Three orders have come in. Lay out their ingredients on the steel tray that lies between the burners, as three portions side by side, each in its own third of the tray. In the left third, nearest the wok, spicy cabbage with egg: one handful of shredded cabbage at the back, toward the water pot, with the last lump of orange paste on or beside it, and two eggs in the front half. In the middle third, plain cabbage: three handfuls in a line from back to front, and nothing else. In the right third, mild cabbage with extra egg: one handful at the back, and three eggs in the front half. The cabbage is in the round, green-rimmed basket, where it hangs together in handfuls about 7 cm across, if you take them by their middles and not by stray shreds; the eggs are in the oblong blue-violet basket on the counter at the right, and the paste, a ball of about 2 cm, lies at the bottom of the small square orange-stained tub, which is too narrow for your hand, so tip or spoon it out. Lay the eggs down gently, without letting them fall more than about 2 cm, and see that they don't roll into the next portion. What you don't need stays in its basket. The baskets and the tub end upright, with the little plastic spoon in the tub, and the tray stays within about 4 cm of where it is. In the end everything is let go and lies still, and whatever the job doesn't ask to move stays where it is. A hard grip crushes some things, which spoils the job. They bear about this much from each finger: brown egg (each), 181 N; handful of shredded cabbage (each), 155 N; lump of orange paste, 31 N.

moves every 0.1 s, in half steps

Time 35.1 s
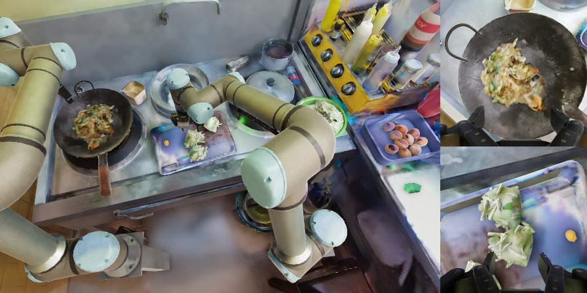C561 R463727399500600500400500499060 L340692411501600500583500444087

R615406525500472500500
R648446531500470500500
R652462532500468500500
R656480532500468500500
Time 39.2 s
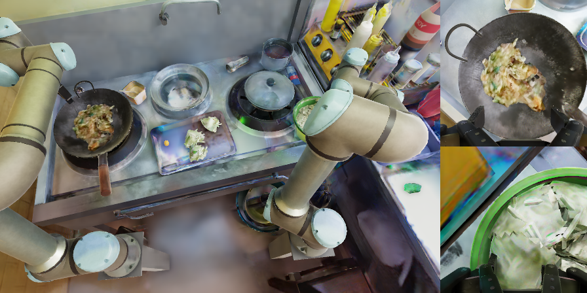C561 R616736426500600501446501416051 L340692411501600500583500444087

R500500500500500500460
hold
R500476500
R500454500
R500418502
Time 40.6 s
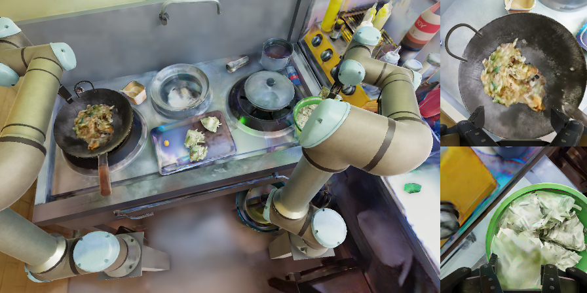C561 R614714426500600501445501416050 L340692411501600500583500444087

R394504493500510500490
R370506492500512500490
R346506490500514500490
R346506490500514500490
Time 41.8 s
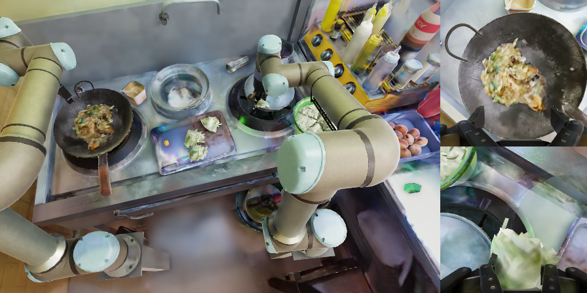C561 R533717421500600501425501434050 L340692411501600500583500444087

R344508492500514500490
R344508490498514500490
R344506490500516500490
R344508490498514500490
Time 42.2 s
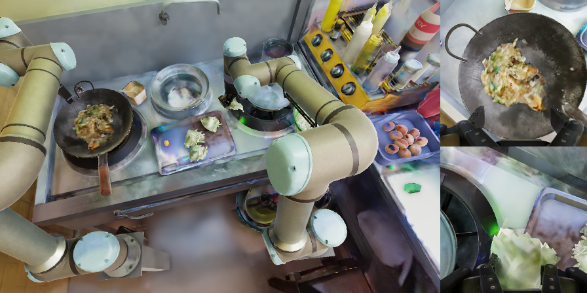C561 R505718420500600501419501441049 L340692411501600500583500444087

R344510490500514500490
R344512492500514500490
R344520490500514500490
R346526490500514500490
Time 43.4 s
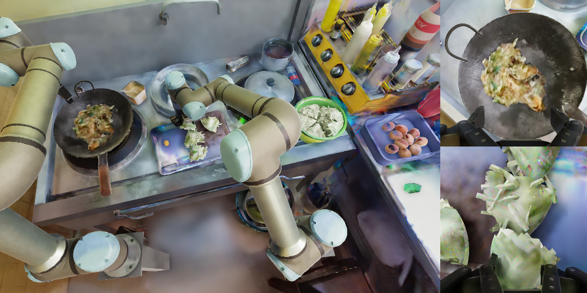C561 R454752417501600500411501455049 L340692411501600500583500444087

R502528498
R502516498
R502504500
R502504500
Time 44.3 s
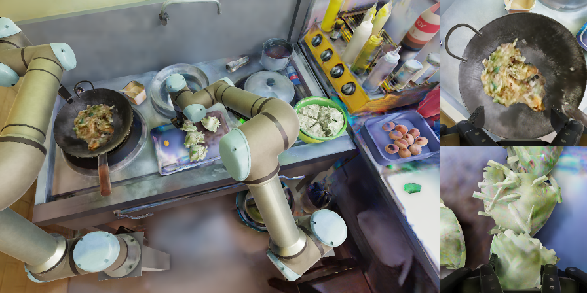C561 R454755417501600500411501455051 L340692411501600500583500444087

R500500500500500500516
R500498500500500500513
R500478500
R500456500
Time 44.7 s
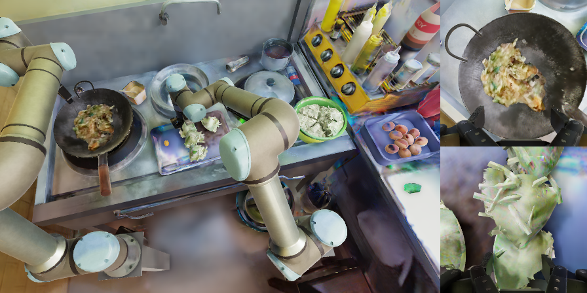C561 R455754416501600500411501455065 L340692411501600500583500444087

R498406502
R498376502
R516352503502504502494
R536354502502506502494
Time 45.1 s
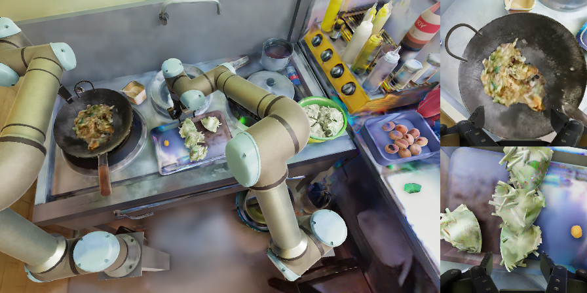C561 R456733416501600500410501456062 L340692411501600500583500444087

R586382503502508502494
R620412504500506500500
R652450502500506500500
R652464504500506500500
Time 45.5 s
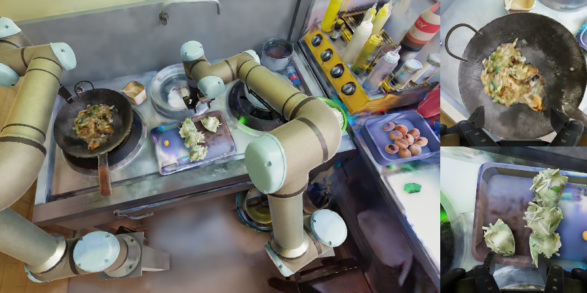C561 R478718417501600500409501459059 L340692411501600500583500444087

R658480504502508502500
R656484504502508500500
R658488502500508500500
R658488502500506500500
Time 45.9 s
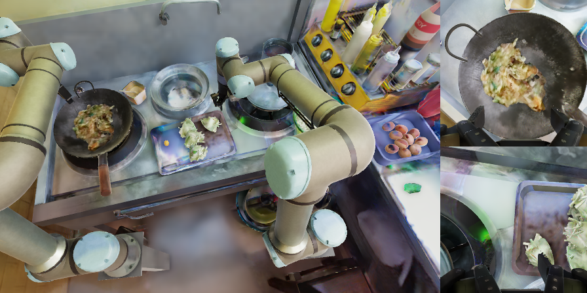C561 R507716418501600500407501464059 L340692411501600500583500444087

R660490504500506502500
R658492504502506502500
R658492504500508500500
R658492502500508500500
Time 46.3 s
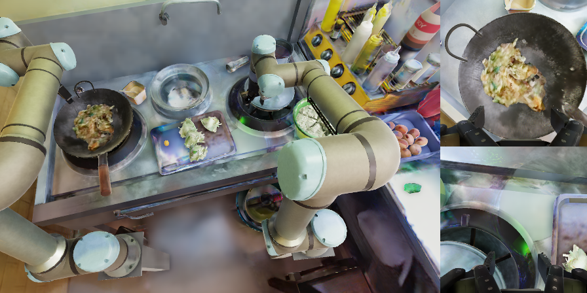C561 R536715418500600500405500468059 L340692411501600500583500444087

R658490502500508500500
R658492502502506500500
R658492504502506500500
R658492504500506500500
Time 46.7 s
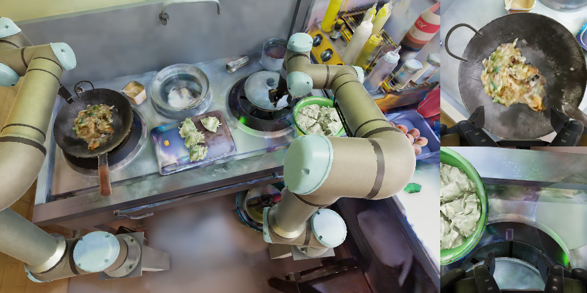C561 R564714419500600500404501472059 L340692411501600500583500444087

R658492504500508502500
R658492502500508502500
R658490504502508500500
R658492502500506500500
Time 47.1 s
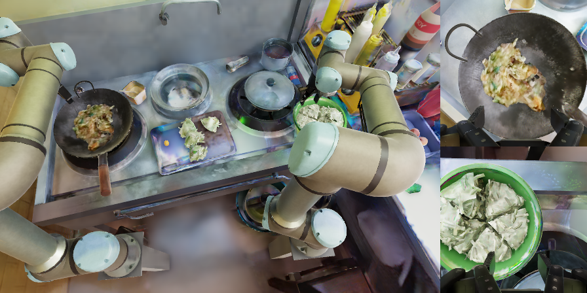C561 R593712419500600500403500477059 L340692411501600500583500444087

R656492504500506500500
R654492504500506500500
R626492504500506500500
R600494504
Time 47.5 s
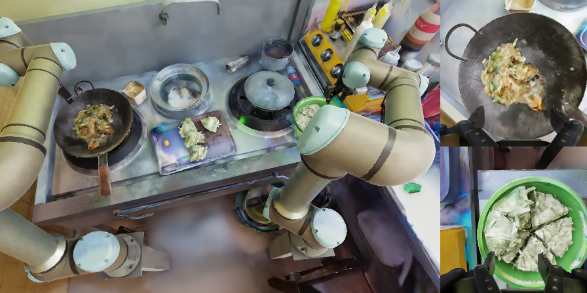C561 R619711420500600500402500480059 L340692411501600500583500444087

R552498503
R522498501
hold
hold
R501524490
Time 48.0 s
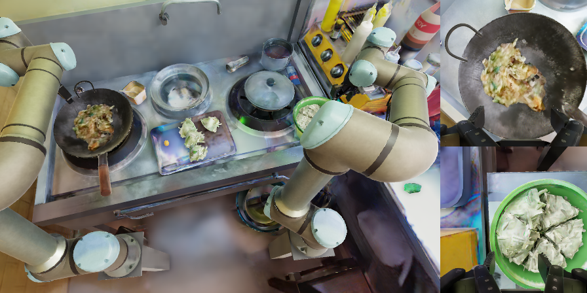C561 R623712420500600500402500480059 L340692411501600500583500444087

R501550478
R502576476502502500500
R501582482
R500570494
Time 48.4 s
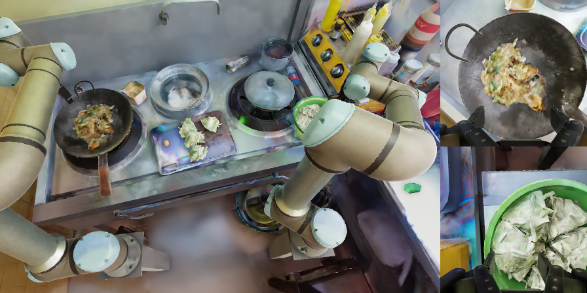C561 R624724416500600501402500481059 L340692411501600500583500444087

R498554498
R500538502
R498538500
R498536500
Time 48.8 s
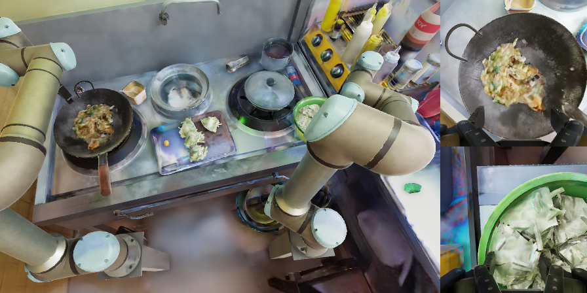C561 R624732416500600501402500481059 L340692411501600500583500444087

R498536500
R498524500500500500460
R500512500500500500460
R500502500500500500460
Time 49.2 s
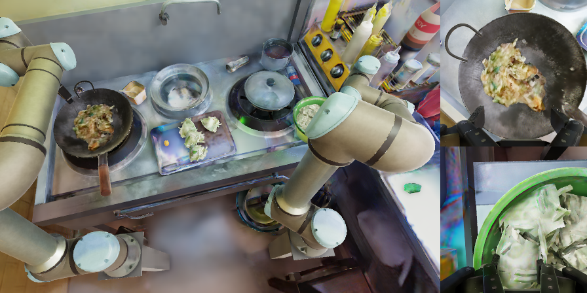C561 R624736416500600501402500481041 L340692411501600500583500444087

R500500500500500500460
R500500500500500500462
R500500500500500500462
R500500500500500500462
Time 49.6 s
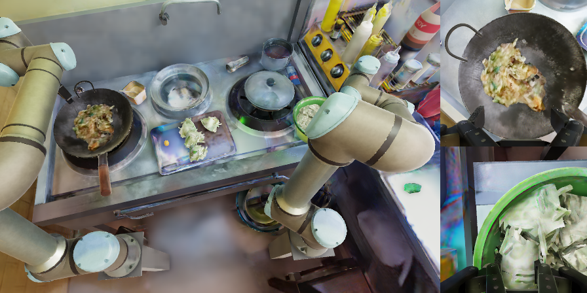C561 R624736416500600501402500481038 L340692411501600500583500444087

hold
R500476500
R500454500
R500418502
R500402502
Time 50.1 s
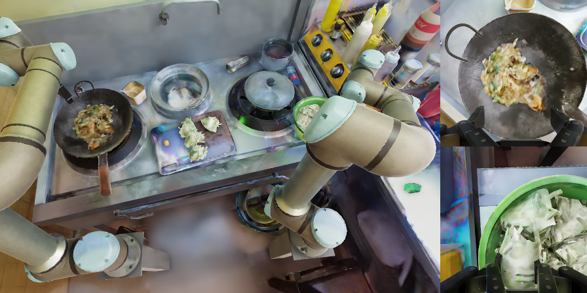C561 R624727416500600500402500481038 L340692411501600500583500444087

R500404502
R500420502
R500456502
R500478502
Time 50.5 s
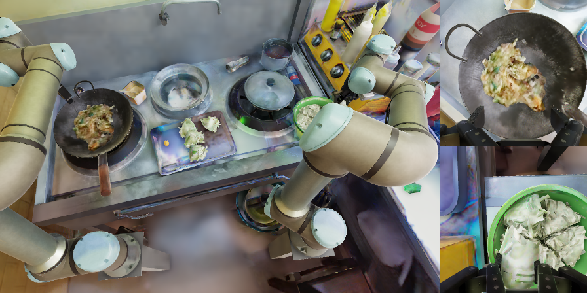C561 R624715416500600500402500481037 L340692411501600500583500444087

hold
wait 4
R472500498
R442502498
R392504495500496500490
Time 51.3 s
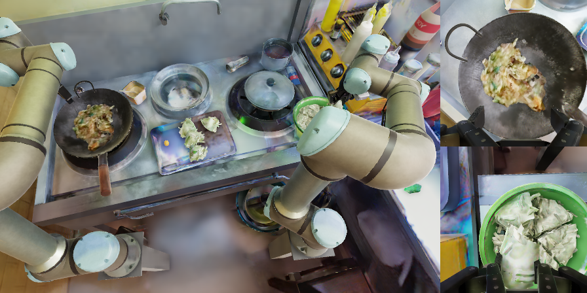C561 R617714416500600501402500481037 L340692411501600500583500444087

R366506494
R342504492500494500490
R340504492
R338504492498496500490
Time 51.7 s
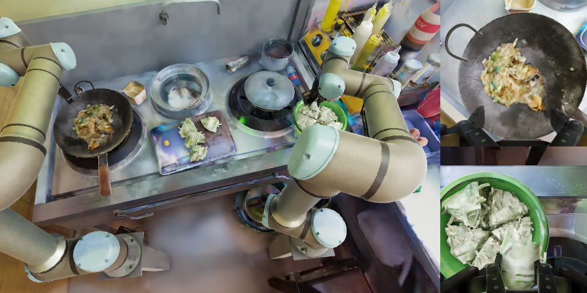C561 R590715415500600501402500478037 L340692411501600500583500444087

R338506492498496500490
R338506492
R338506492500496500490
R340508492500496500490
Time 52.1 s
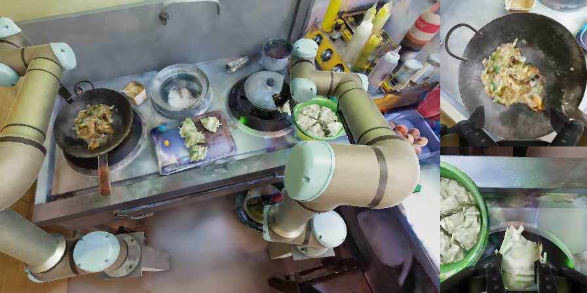C561 R560716413500600500403500476037 L340692411501600500583500444087

R340506494500494500490
R340506494
R338504494500496500490
R338506494500496500490
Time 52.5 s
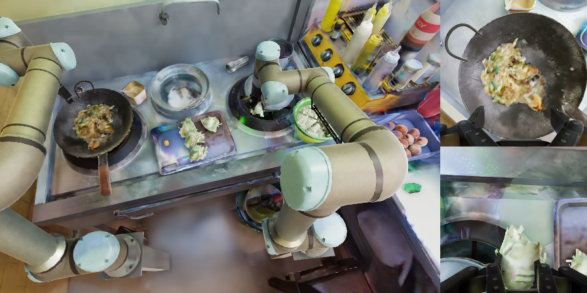C561 R531716412500600501404500473037 L340692411501600500583500444087

R340506494
R340506494498496500490
R340506492498496500490
R338506492500494500490
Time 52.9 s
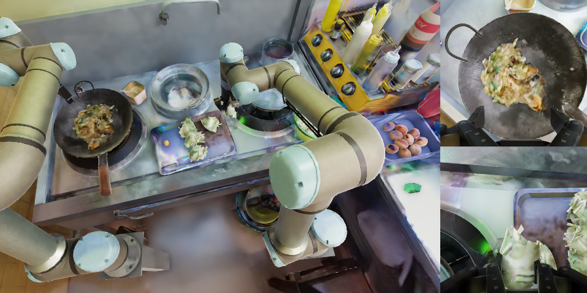C561 R502717411500600500404500471037 L340692411501600500583500444087

R338508492
R340508494500496498490
R340508494498496498490
R340510494
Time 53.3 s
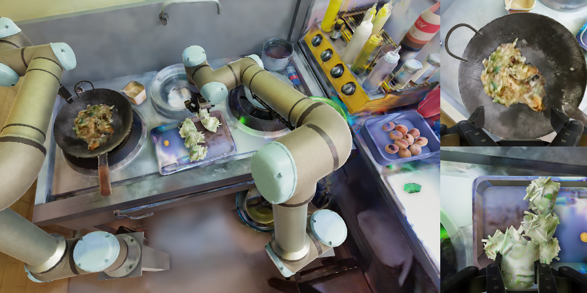C561 R473717410500600501405501468037 L340692411501600500583500444087

R340512494500496500490
R340522492500496500490
R342530492500494500490
R350552492
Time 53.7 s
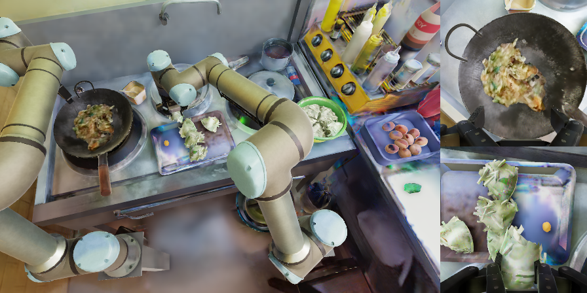C561 R444721409500600501406500465037 L340692411501600500583500444087

R356568493498496500490
R404608496
R448636497
R490634497
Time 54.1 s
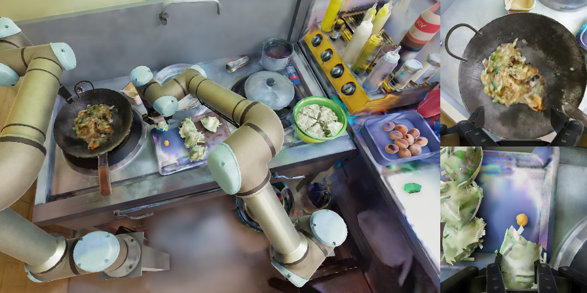C561 R428740409500600500407500464037 L340692411501600500583500444087

R496610498
R500576498
R500560498
R502530498
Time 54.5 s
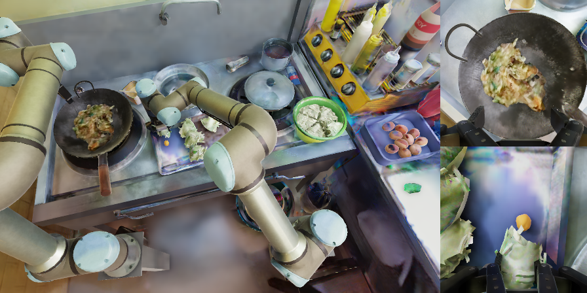C561 R427753409500600500407500464037 L340692411501600500583500444087

R502516498
R502506498
R502504500
R502504500
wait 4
R500502498500500500520
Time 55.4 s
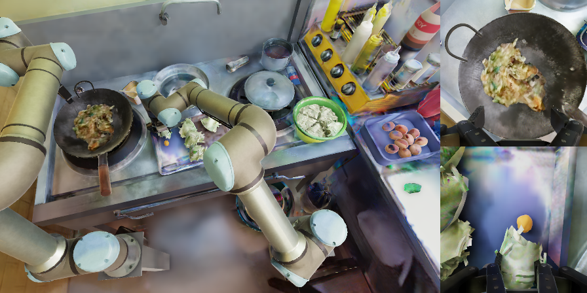C561 R427754408500600500407500464037 L340692411501600500583500444087

R500502498500498500520
R498500500500500500520
R498498500502500500515
R498478500
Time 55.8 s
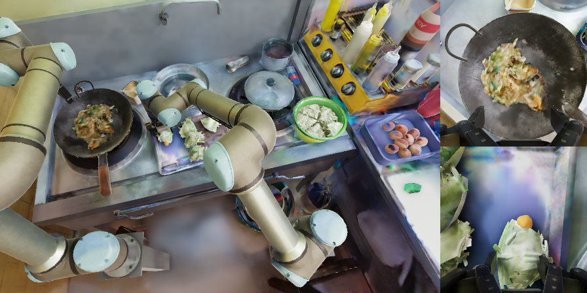C561 R427754408500600500407500464057 L340692411501600500583500444087

R500458500
R500410502
R500380502
R528362498500492500507
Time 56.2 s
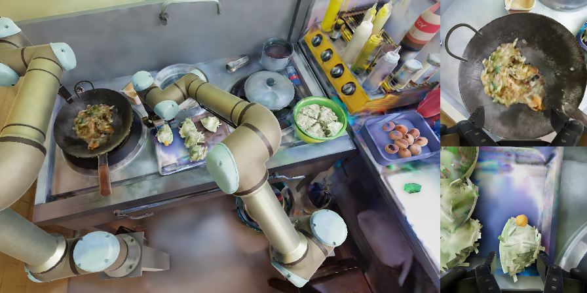C561 R428739408500600500407501464057 L340692411501600500583500444087

R561366494500486500506
R609398487500480500506
R635426483500482500500
R656458480500482500500
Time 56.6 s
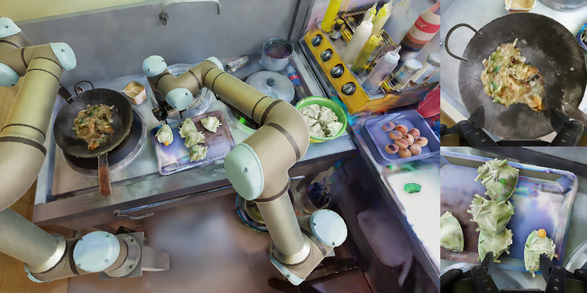C561 R447722406501600500411501454063 L340692411501600500583500444087

R658466480500482502500
R660482480500480502500
R660486478500480500500
R660490480502482500500
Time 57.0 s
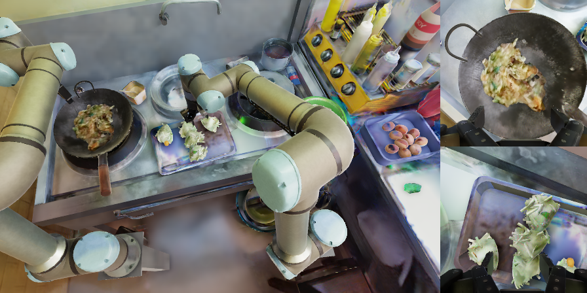C561 R476719402500600500418500443063 L340692411501600500583500444087

R662490478502482500500
R662490480500482500500
R660490478500480500500
R660492480500480500500
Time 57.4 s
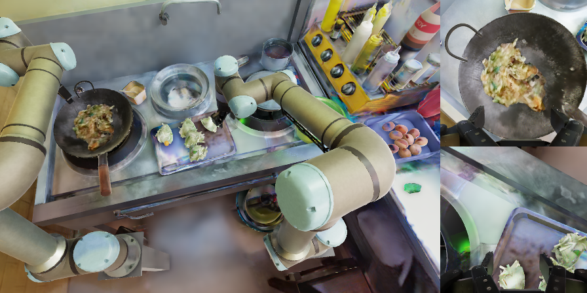C561 R505717398500600500425500434063 L340692411501600500583500444087

R662492478500480500500
R660492480500482500500
R662492478500482500500
R660492478500482500500
